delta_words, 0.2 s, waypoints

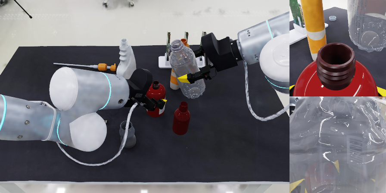R 113 495 556, -83 54 15, 10 -12 99, 73. L 23 601 540, 60 62 50, 64 1 -77, 84. Camera 689, -2 75 67, 100 2 0

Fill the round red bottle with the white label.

R right 10 up 5 near 4 tipnear 1 cw 2 tipleft 6 close 41 L left 6 up 7 near 7 tipaway 0 open 1
